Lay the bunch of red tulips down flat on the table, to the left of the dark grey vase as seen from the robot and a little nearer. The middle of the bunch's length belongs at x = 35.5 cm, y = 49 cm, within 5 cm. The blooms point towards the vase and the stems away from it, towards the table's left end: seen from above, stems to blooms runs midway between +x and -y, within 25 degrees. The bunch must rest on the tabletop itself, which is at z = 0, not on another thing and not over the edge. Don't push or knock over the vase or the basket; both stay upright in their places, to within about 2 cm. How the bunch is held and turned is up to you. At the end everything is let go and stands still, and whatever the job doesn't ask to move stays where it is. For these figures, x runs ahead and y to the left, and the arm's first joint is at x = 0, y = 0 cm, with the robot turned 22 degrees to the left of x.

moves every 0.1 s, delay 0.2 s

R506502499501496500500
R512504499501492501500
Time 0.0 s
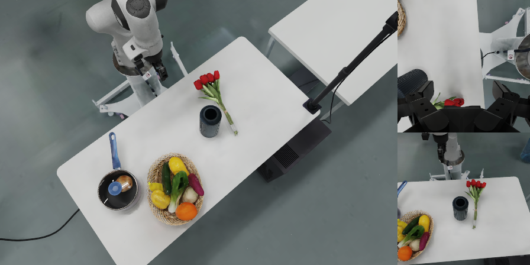C572 R464733391501600497444503583085e395655490

R525508497502487502500
R532510495503484502500
R522506496502490501500
R521505496502490501494
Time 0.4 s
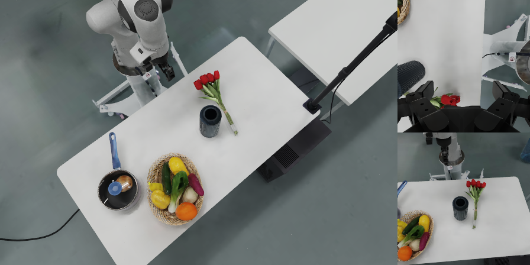C572 R471736391500600499432501574085e397653485

R525506498502485502494
R523507498502490502500
R524509495502490502500
R524507496501486502500
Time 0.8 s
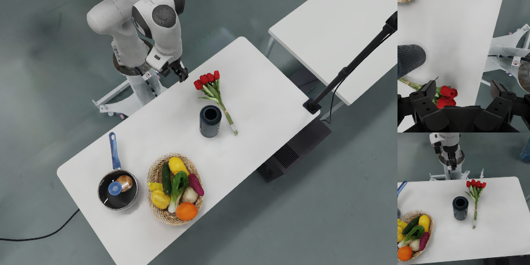C572 R481738390497600502420497560079e403649476

R521505498501490502500
R524508497501490502495
R524508495501485502495
R521506497501490502500
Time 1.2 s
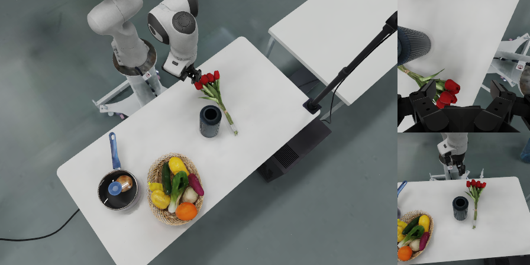C572 R490742389494600503412494546078e411647468

R523509497501490503500
R524508495501485503500
R521506498501490502500
R523510498501490503495
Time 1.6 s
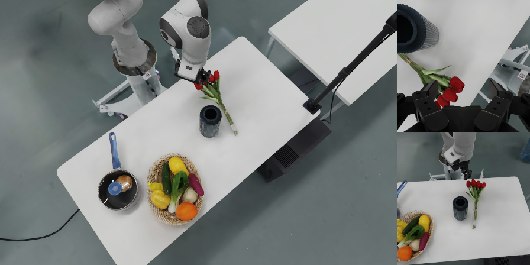C572 R499744388491600503405490529074e417647461

R523509495501485503495
R521507498500490502500
R522511498500490503500
R522509495500485503500
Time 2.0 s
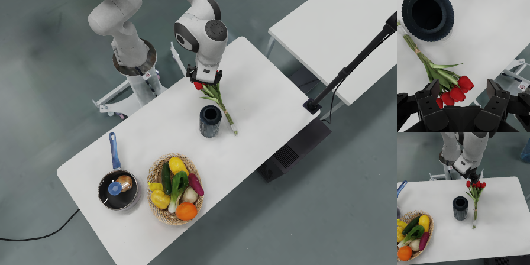C572 R509748388487599502401487511069e426648455

R521508498500490502500
R523512497500490503495
R522512495500485503495
R521509497500490502500
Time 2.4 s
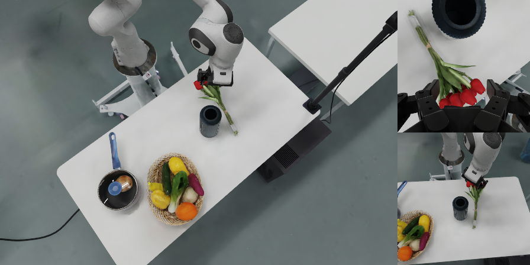C572 R518753387483599500402483494068e434650449

R521514497500491503500
R520513494499485503500
R519510498499490502500
R519517498499490503495
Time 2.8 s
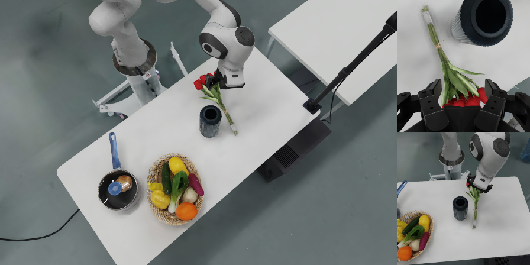C572 R526757386480598496405480476064e441653444

R519518494499485503495
R518515496500490502500
R515519497499490502500
R510517494499487502500
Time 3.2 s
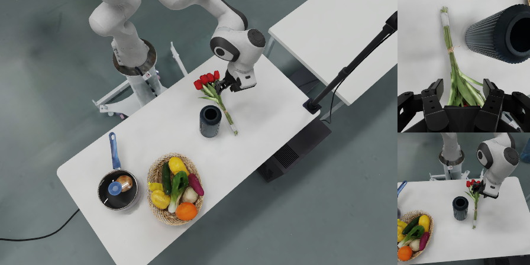C572 R534764385478597491412476460058e449656440

R512518497499490502500
R508520497499494502494
R503514495499496501494
R501513497499496500500
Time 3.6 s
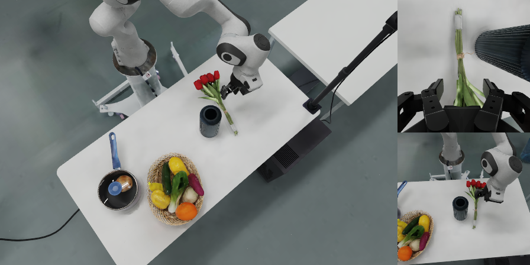C572 R539771384477596487419474448057e454660437

R501513497500497500500
R502511497500498500500
R501508497500498500500
R501504498
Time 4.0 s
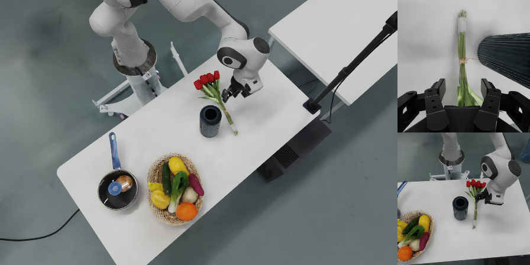C572 R540777383477596486422473444053e456662436

R500505499
R499507498
R499509498
R499507498
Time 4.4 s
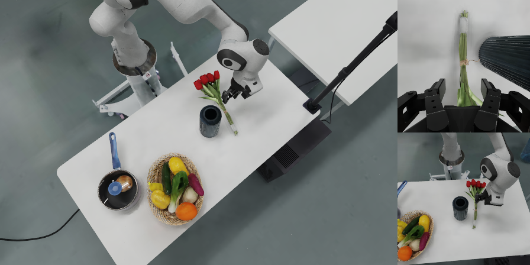C572 R540778383477596485423473443053e457663435

R500503499
hold
hold
hold
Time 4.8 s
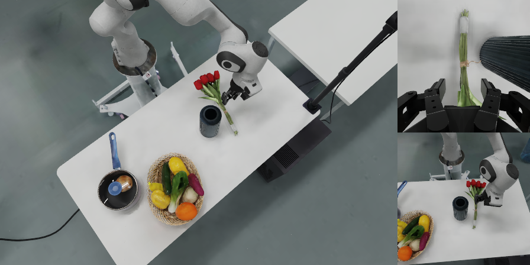C572 R539781382477596485423473443053e458664434

R498510498
R495519496
R493529494
R494528494
R495523496500501500500
R496517498
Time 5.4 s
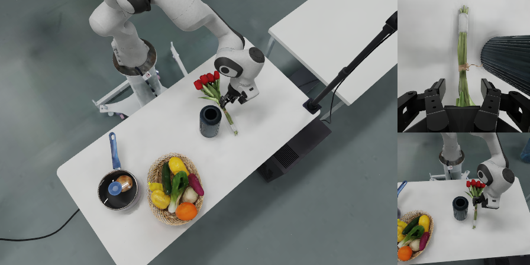C572 R538787381477596485423473443053e459665433

R498510498
R498508498499500500488
R498509498499500500488
R497510499500500500491
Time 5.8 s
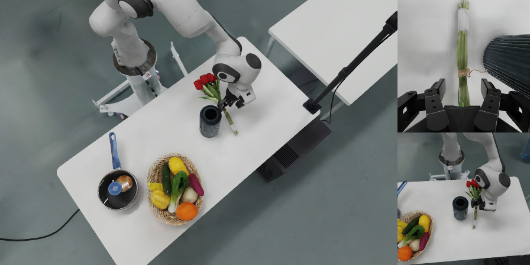C572 R536795380477596485422473443051e462668430

R498509499
R498506499
R499505499
R499506499500500500460
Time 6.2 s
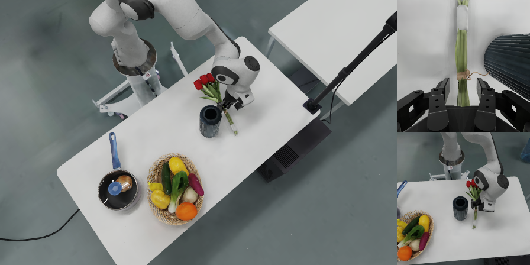C572 R535799379477596485422472444040e462669429

R499507498500500500460
R499505499500500500463
R499502499500500500472
R500499500500500500480
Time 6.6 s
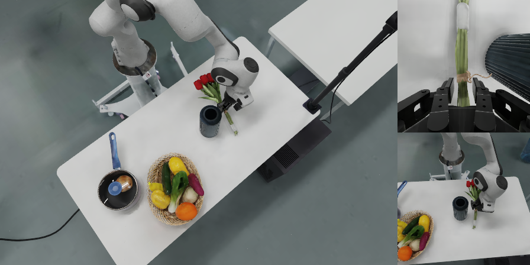C572 R535801379477596485422472443024e463670429

R500499500500500500485
R500499500500500500486
R500499500500500500486
R502488502
R504478505
R504469506500496500490
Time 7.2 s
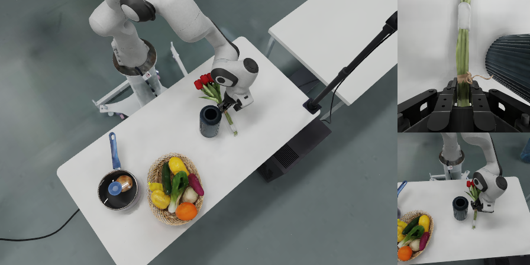C572 R535801379477596485422473444015e463669429

R503470506500491501490
R503477508500486500490
R506481510500482500490
R509486514501481500490
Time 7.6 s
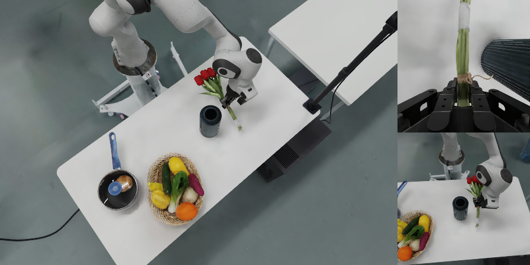C572 R537789381478596482428472436015e459665433

R510488514500481500490
R511492514500481500490
R511494514500481500490
R510496514500481500490
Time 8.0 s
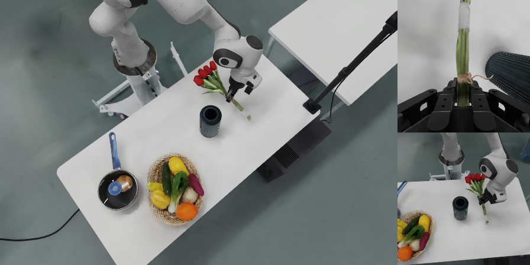C572 R541783386484596477449472419015e456662436

R511497513500481500490
R509498514500481500490
R510499513500480500490
R510499513500480499490
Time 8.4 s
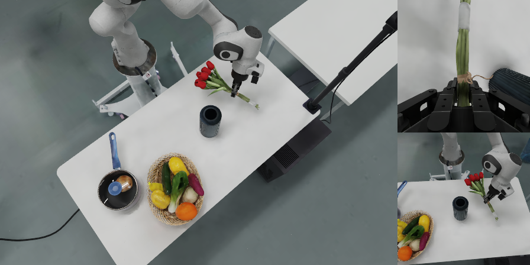C572 R546781392491596474475472407015e455660438

R510500513500481500490
R510500512500481500490
R510500512500481500490
R509501512501481500490
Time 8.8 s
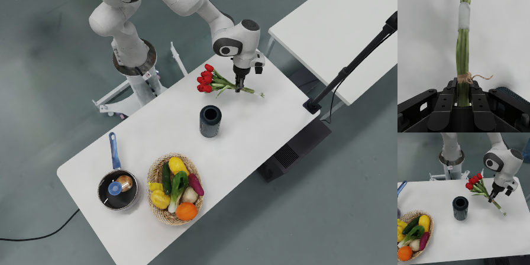C572 R550781398499596472503472404015e454659440

R508501511501481500490
R509501511500481500490
R509502511500480499490
R508504511500480500490
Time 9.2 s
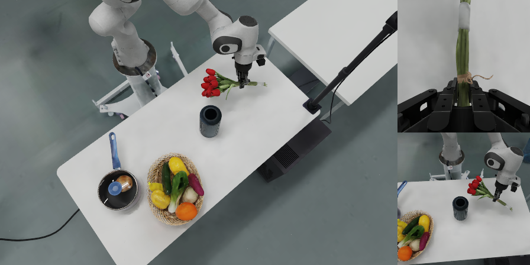C572 R555781403507596474530473409015e454659440

R508506510501481500490
R508509508500481500490
R508511508501481499490
R505515506500481499490
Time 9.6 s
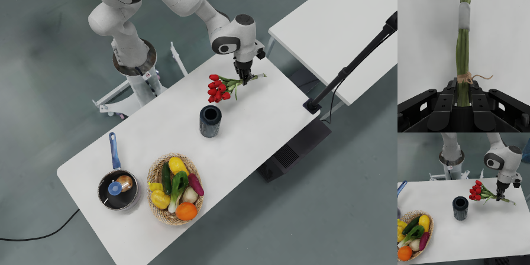C572 R558783408514596476556473422015e454660438

R504517504500481500490
R502521502500488500490
R502521501501494500490
R502516499500496500490
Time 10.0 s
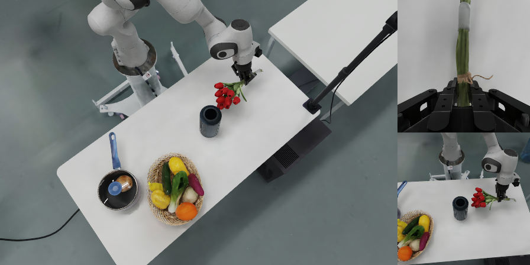C572 R560789410520596481574473439015e456662435

R502513500
R501510499
R501510500
R502508499
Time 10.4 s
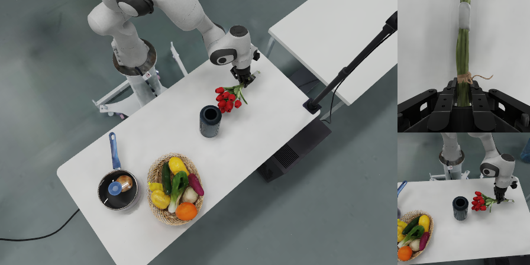C572 R560796410521596483578473443015e459665432

R502505499
R502505500
R501506500
R501508500
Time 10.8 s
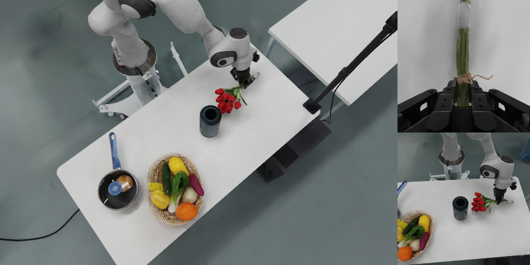C572 R560798410521596483578473443015e460667431

R501506499
R501502499
hold
hold
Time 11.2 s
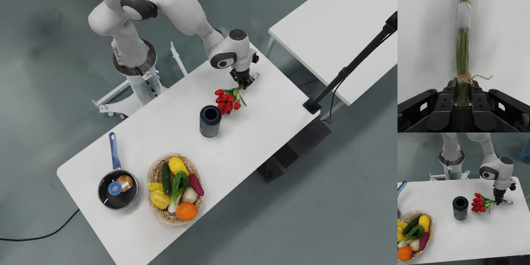C572 R560801410521596483578473443015e462668430

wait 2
R501500500500500499540
R500500500500500499540
R499496501500500500540
R497491502500500501540
